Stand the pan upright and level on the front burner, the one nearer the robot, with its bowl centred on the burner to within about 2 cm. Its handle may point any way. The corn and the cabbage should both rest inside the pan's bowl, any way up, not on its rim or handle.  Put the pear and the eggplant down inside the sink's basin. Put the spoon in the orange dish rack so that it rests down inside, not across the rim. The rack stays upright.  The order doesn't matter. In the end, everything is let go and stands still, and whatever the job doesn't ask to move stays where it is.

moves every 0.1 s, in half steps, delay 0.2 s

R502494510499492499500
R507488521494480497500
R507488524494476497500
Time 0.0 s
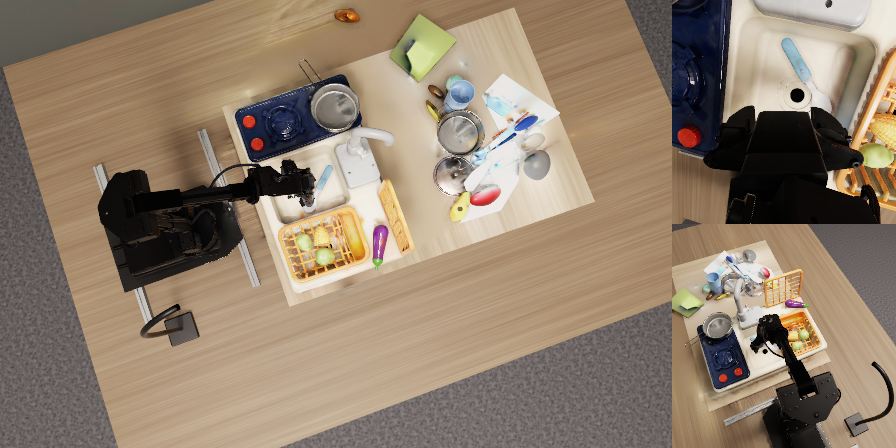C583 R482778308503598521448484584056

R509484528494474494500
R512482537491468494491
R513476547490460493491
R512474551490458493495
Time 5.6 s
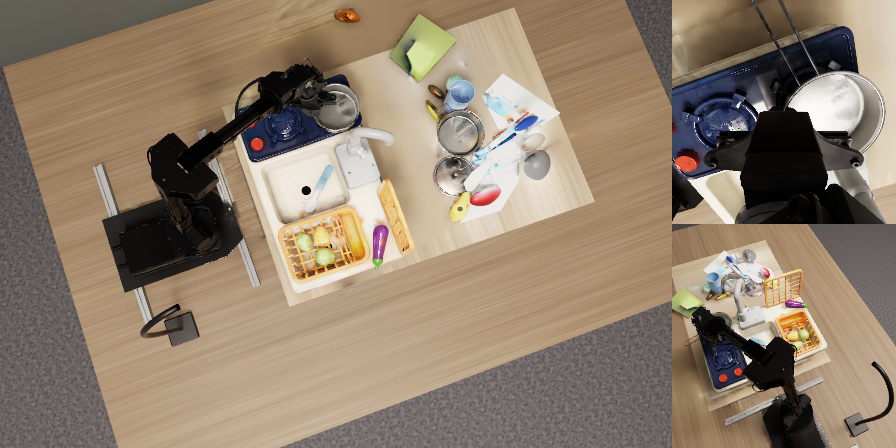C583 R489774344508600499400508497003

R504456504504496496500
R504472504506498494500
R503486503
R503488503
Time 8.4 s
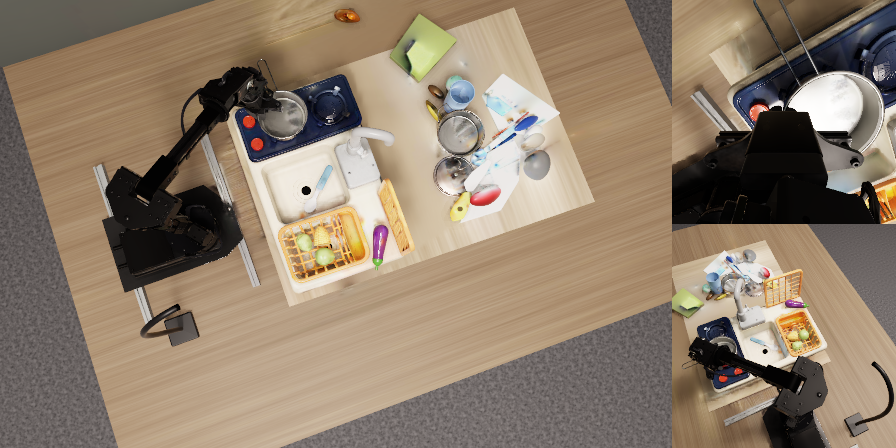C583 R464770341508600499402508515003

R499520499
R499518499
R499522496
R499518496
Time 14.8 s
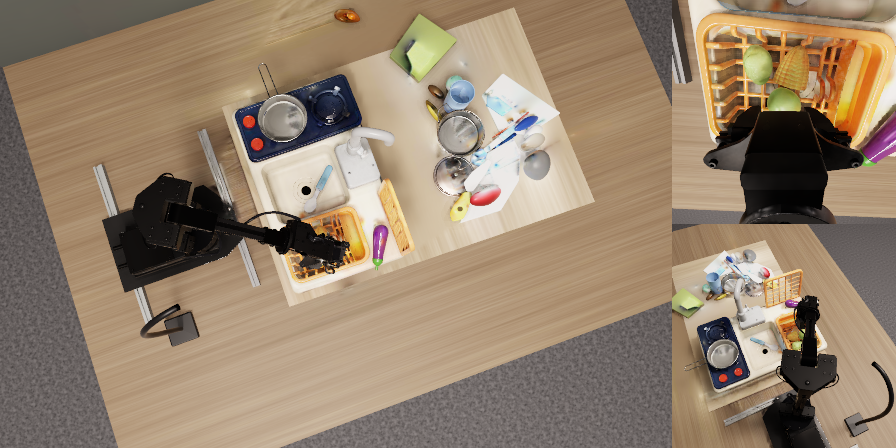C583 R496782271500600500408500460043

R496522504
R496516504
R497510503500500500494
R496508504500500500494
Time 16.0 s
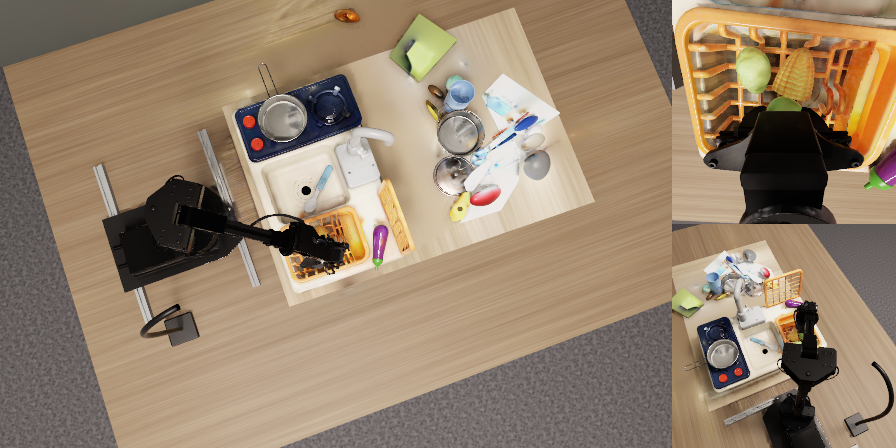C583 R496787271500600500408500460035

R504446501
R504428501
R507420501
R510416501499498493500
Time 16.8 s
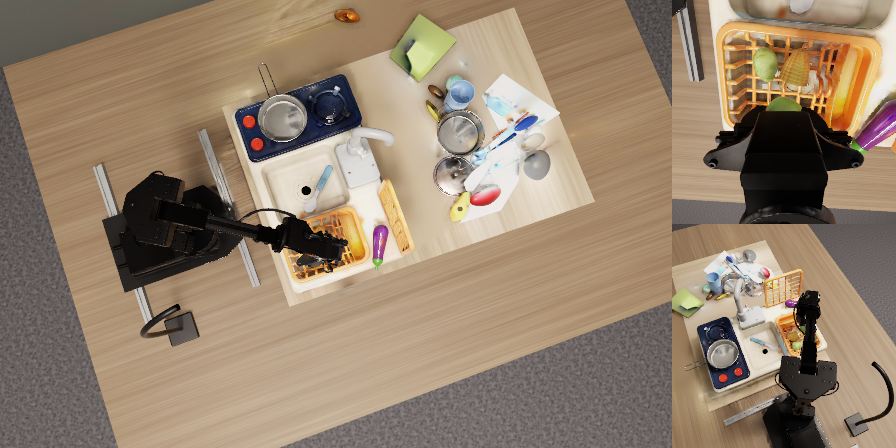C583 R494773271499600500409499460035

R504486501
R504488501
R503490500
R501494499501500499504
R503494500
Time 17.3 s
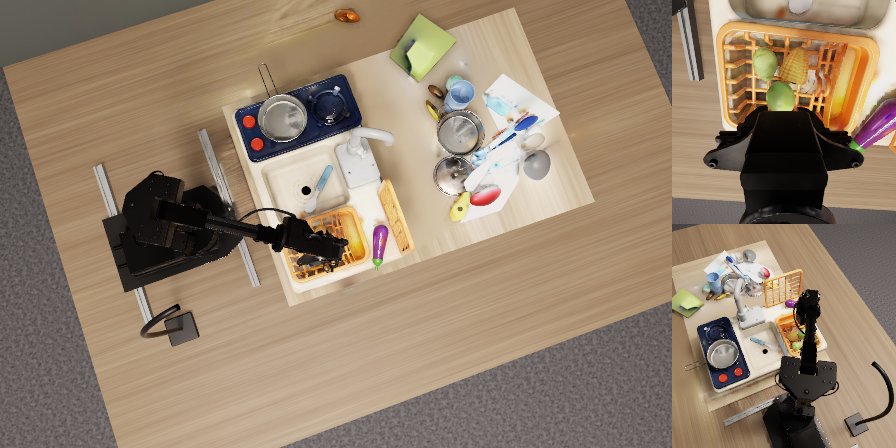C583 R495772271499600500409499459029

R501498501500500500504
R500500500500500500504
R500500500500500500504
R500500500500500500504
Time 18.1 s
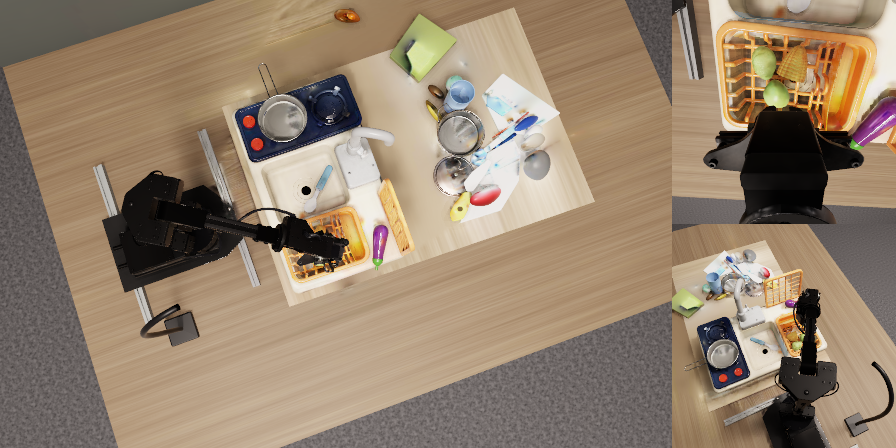C583 R495771271500600500409499459013

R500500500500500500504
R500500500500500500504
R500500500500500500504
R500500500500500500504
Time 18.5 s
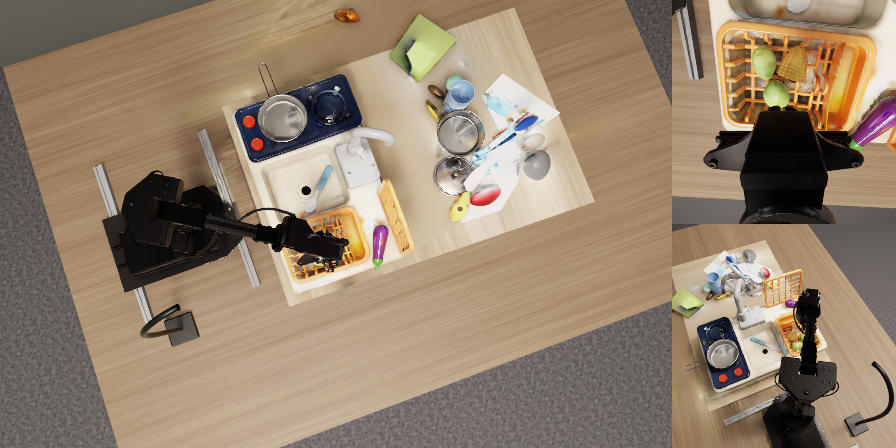C583 R495771271500600500409499459003

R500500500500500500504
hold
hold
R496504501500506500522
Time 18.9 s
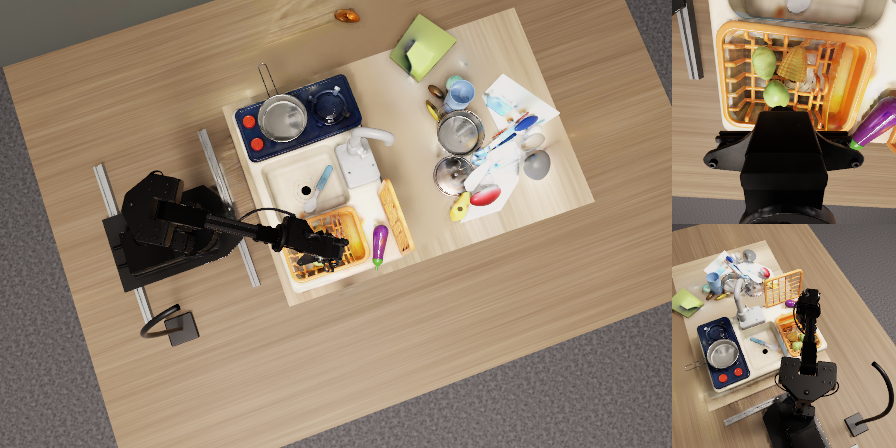C583 R495771271500600500409499459000

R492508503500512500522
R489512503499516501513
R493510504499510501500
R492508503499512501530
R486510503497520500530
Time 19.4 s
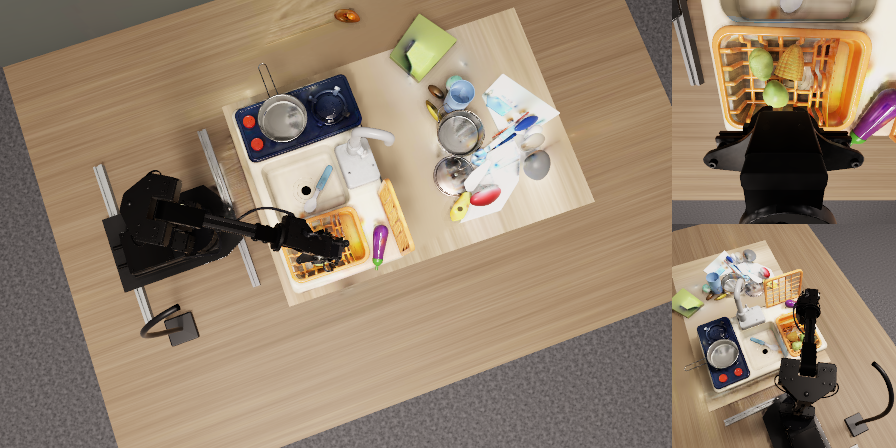C583 R495771271500600499406500467021

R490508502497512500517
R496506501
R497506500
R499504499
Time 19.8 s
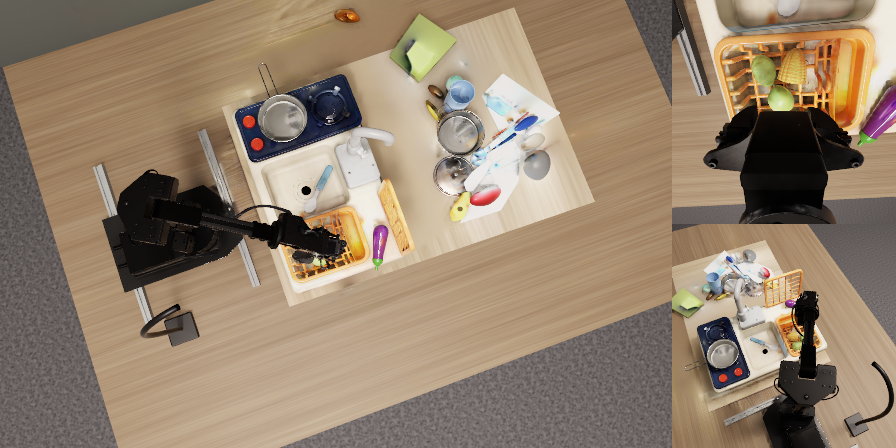C583 R493771272499600498403499475051

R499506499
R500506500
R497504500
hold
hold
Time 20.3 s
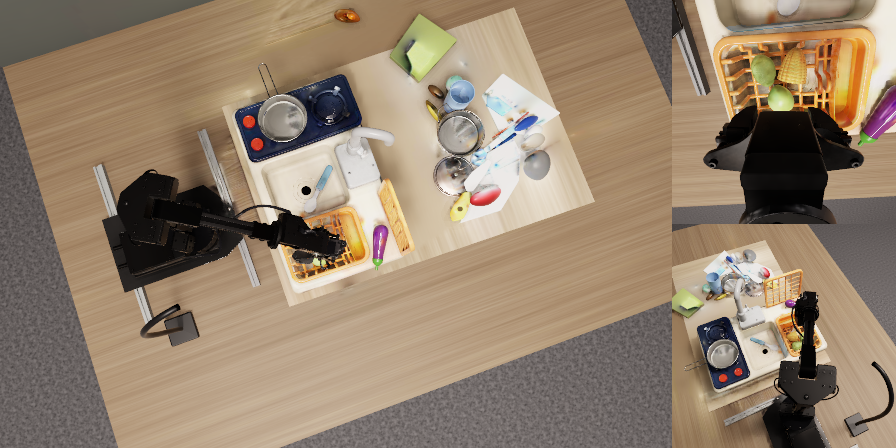C583 R493772272500600498403499475051

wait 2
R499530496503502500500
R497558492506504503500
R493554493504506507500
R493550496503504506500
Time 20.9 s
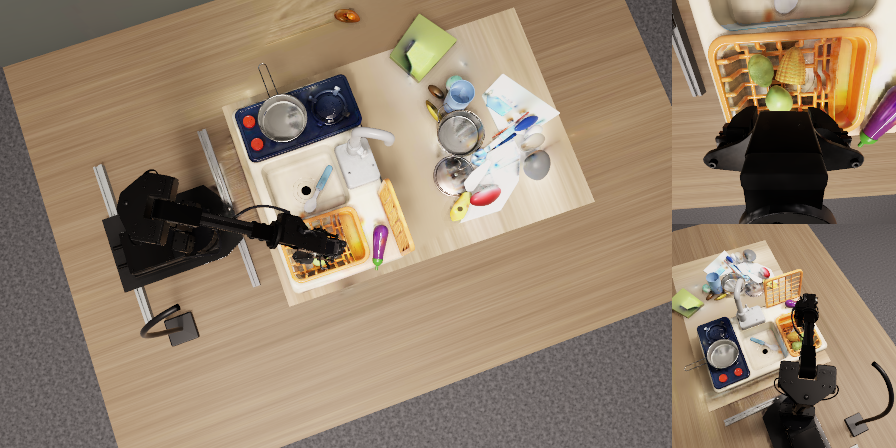C583 R493776272502600497403502475051

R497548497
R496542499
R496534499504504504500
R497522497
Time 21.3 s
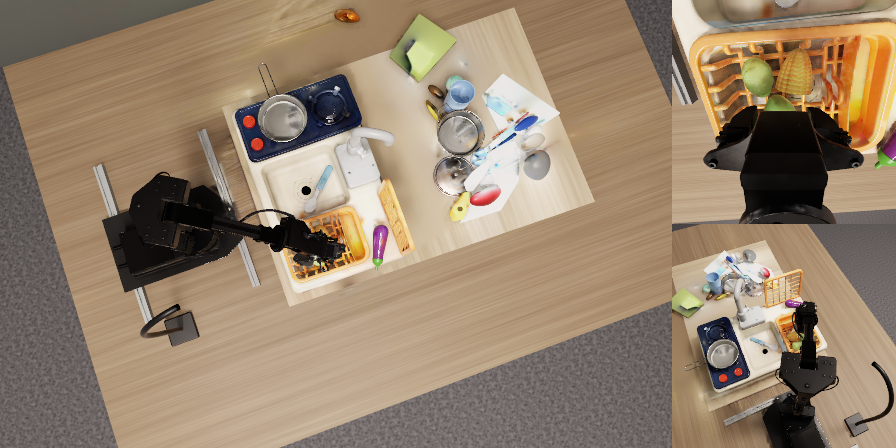C583 R493785271501600498403500476051

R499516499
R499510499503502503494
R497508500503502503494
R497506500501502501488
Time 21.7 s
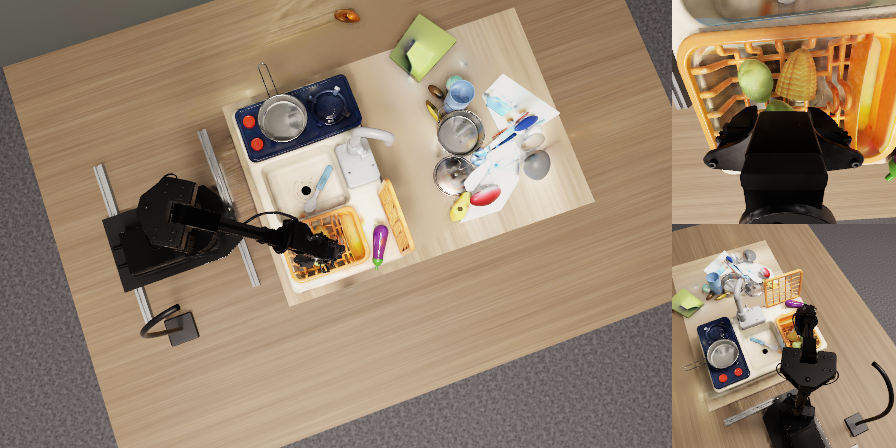C583 R493787271500600498403500476049

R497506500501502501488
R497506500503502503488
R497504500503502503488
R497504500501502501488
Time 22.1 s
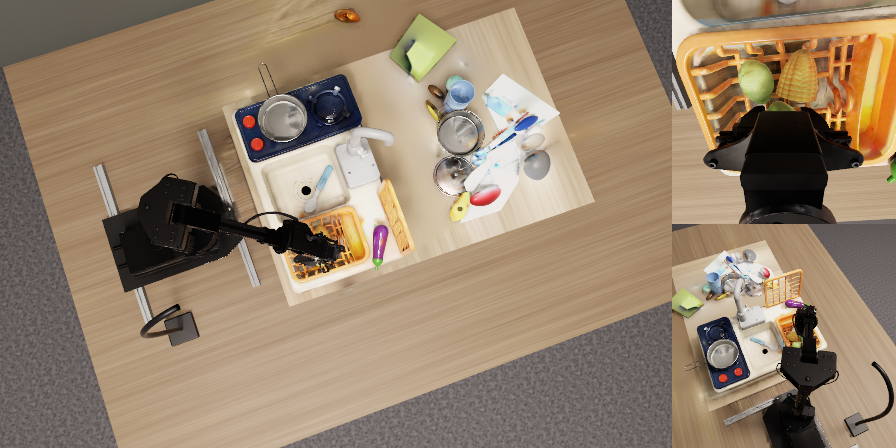C583 R493787271500600498403500476033

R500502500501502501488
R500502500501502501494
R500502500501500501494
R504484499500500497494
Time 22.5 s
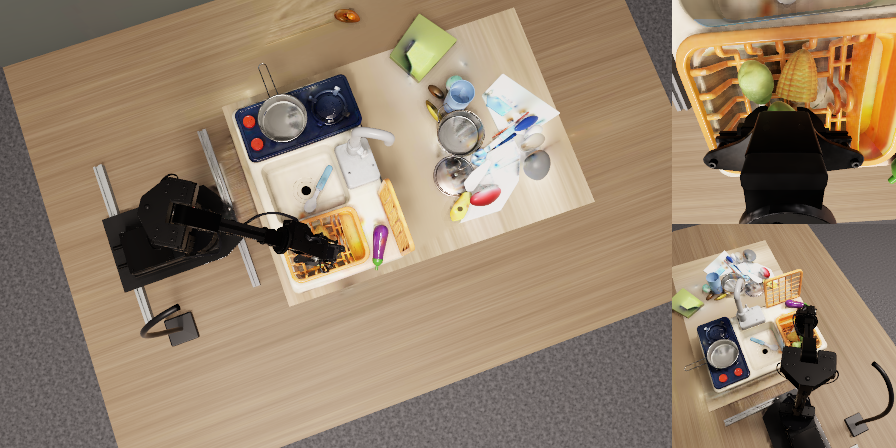C583 R493787271500600499403500477030

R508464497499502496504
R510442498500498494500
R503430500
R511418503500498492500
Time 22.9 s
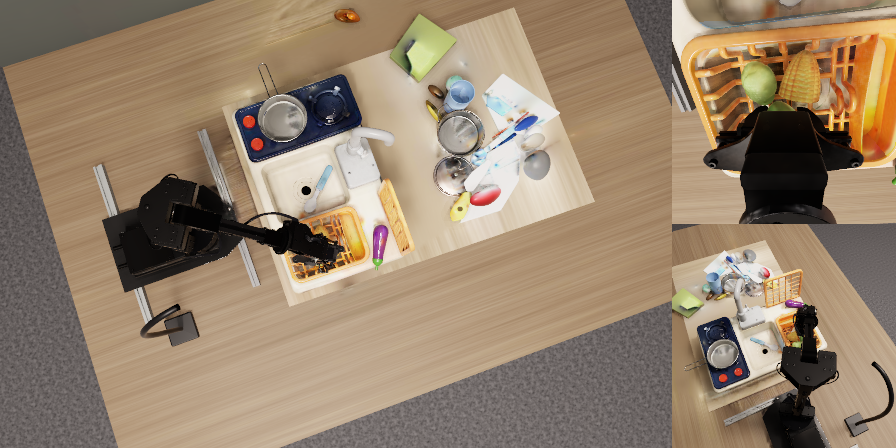C583 R491786271496600500403496477030

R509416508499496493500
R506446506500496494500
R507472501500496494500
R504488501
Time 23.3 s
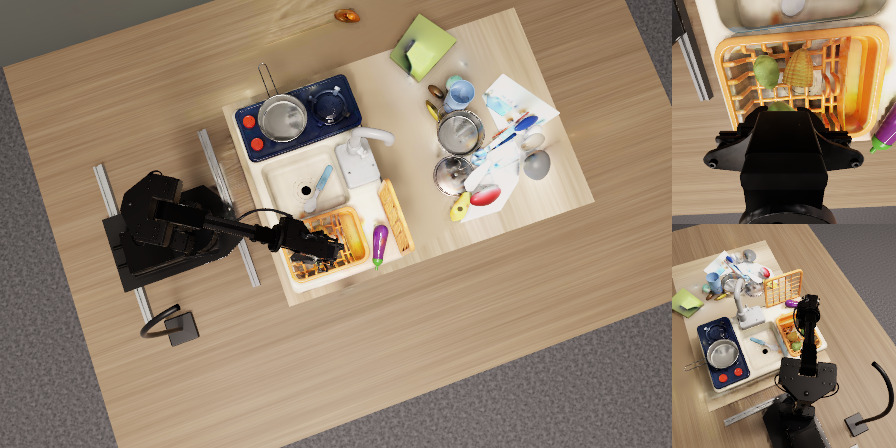C583 R492773271499600500403499477030

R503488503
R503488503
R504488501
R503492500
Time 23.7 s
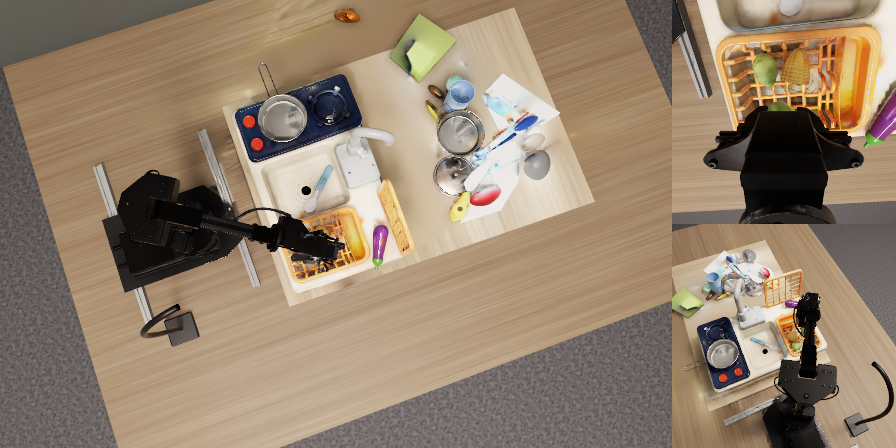C583 R492773271498600500403499476030

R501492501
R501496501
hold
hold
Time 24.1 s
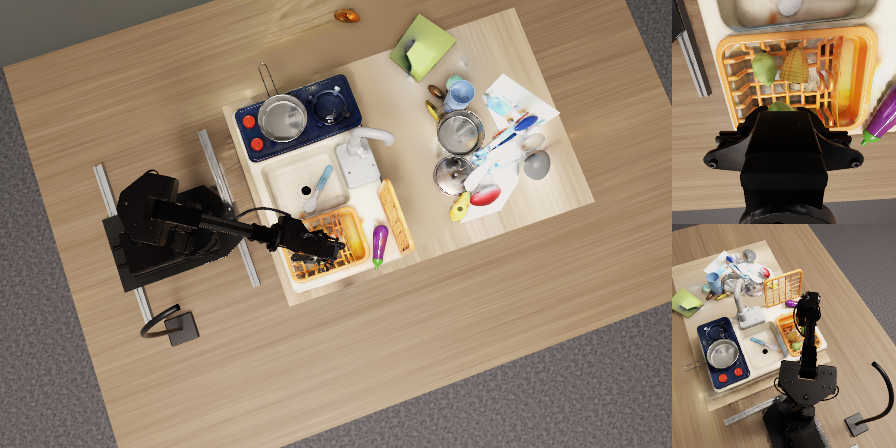C583 R493772271499600500403499476030

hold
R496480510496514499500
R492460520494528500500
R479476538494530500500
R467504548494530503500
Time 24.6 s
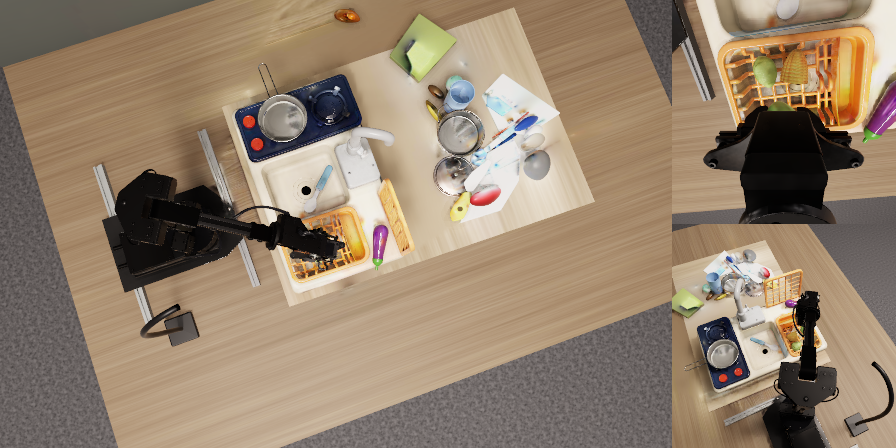C583 R492768274499600500401499486030

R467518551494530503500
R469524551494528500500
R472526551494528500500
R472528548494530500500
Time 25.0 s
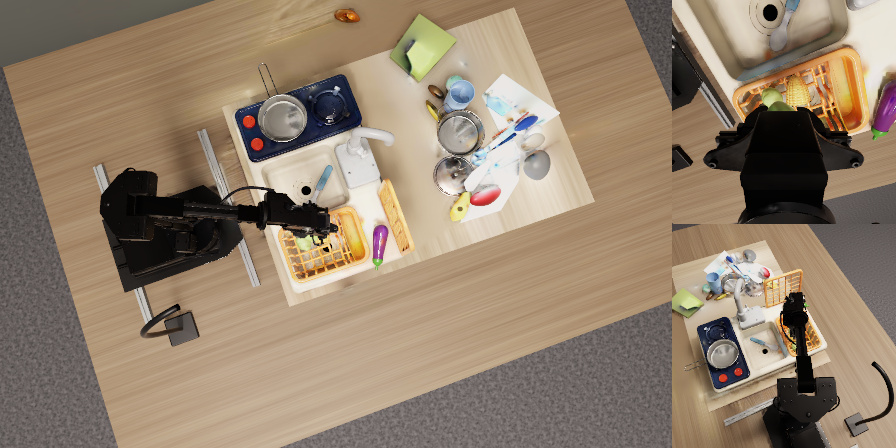C583 R488767283499600498400499508030

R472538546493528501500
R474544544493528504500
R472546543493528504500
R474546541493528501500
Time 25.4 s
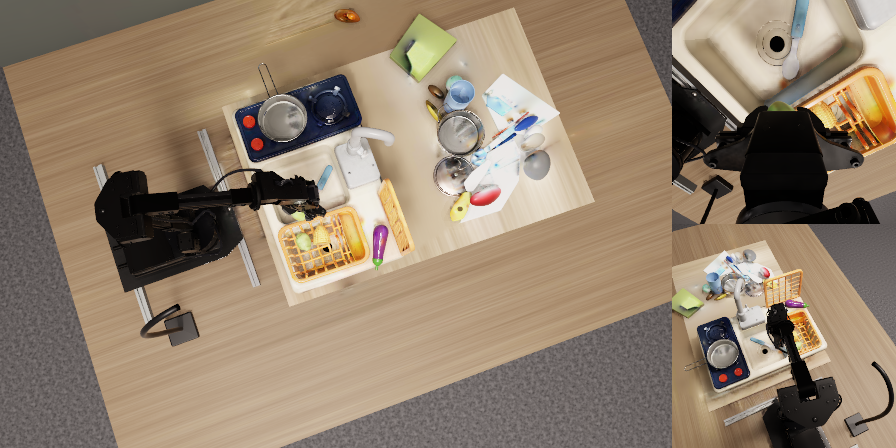C583 R482773295497600495406499535030

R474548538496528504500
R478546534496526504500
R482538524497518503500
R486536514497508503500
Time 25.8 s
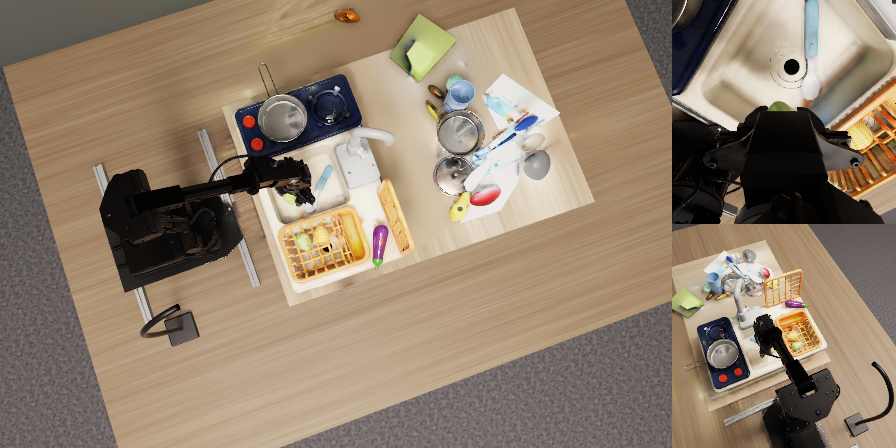C583 R478780303495600493417500555030

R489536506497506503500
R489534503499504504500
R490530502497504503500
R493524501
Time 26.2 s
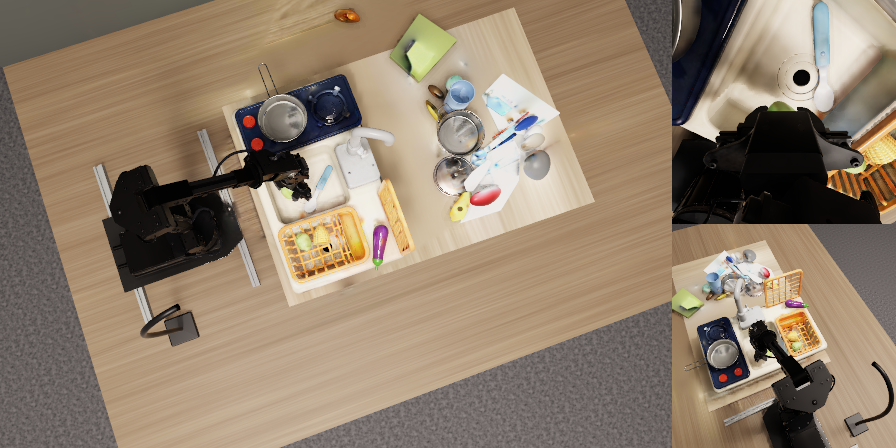C583 R477786305495600493419500558030

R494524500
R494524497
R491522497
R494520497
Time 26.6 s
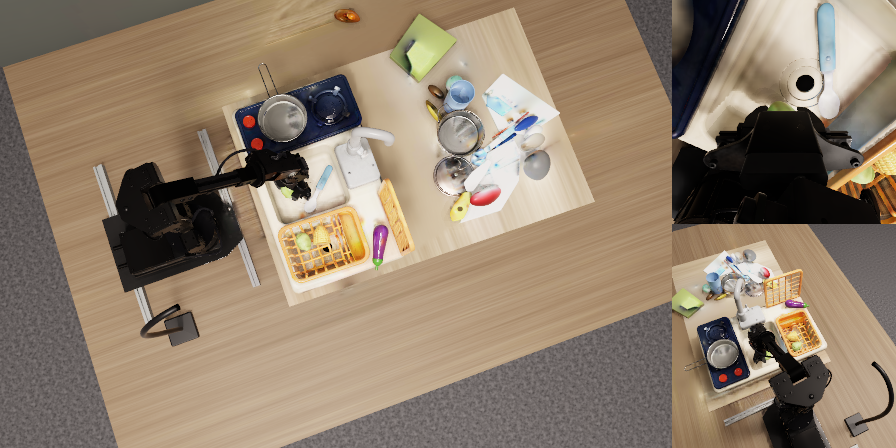C583 R477789306495600493419500559030

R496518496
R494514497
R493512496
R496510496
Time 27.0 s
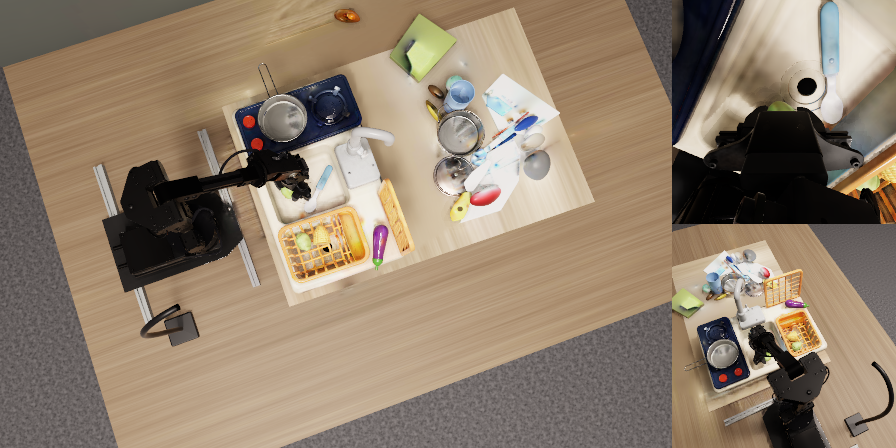C583 R477790306494600493420500559030

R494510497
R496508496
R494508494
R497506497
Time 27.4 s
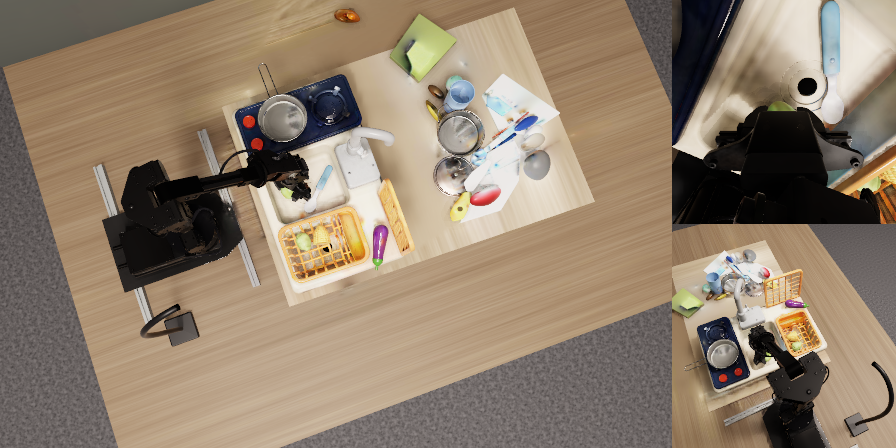C583 R477791306494600493420500560030

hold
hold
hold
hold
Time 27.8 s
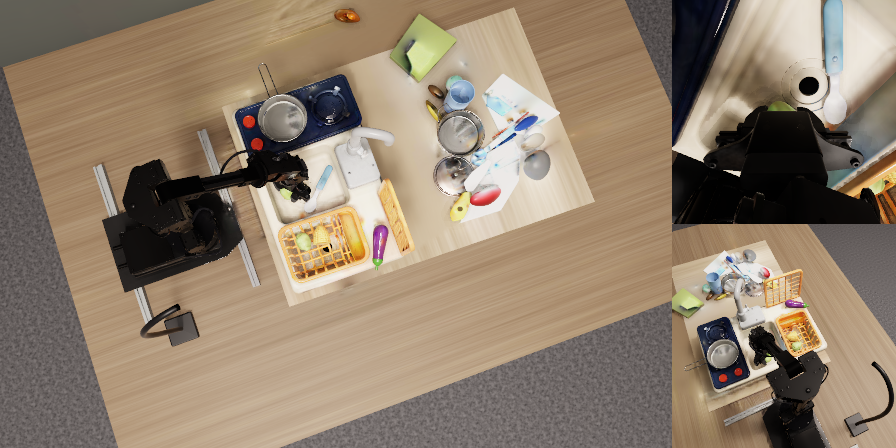C583 R476792306493599492420499560030

R499500499500500500515
R500500500500500500515
R500500500500500500510
hold
hold
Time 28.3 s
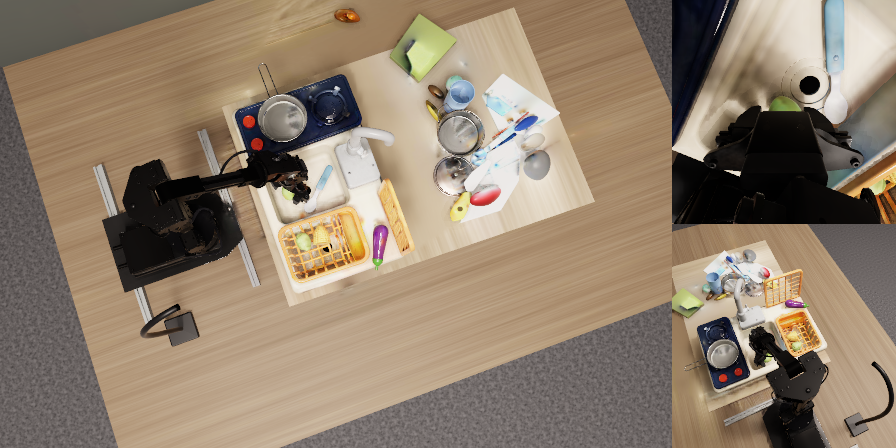C583 R476792306493599492420499560044

hold
hold
R507472504503500497500
R513444507506498494500
R517428494504496496500
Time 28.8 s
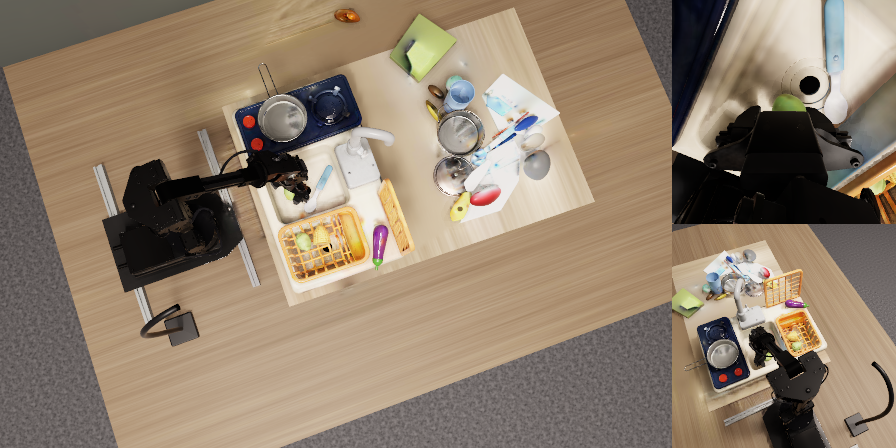C583 R476792306493599492420499560044

R520422483506496494500
R524436473508484494500
R525448469513474496500
R526458464511474497500
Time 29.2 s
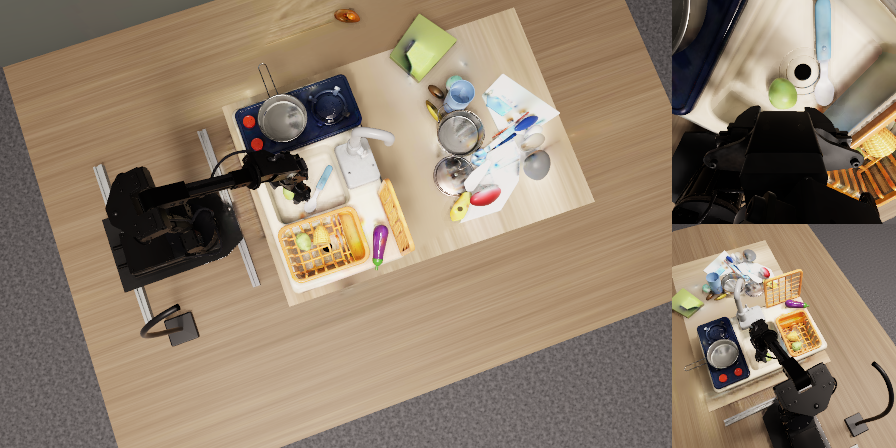C583 R477781303494600493416499555044

R528462460511474497500
R531472457511474500506
R531480454511474500506
R531486454511474500493
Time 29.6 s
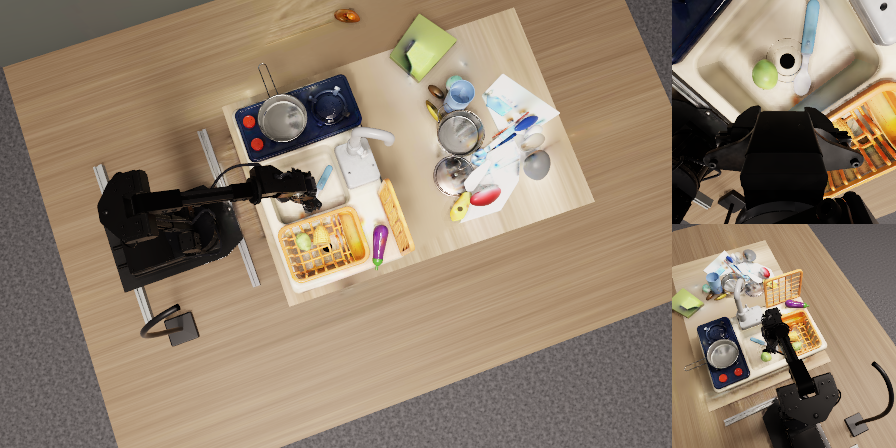C583 R483774295496600501405496531047

R531488454511476500491
R518490470507488501495
R515492473507490501500
R518494473508482500500
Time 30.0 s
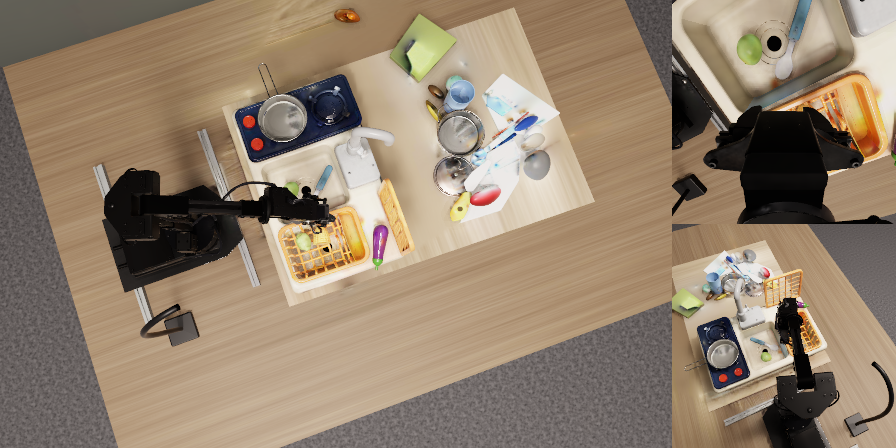C583 R488772288496600507401495514041

R519494471507486499500
R513494481504490501500
R510494484504492501500
R510496484506490500500
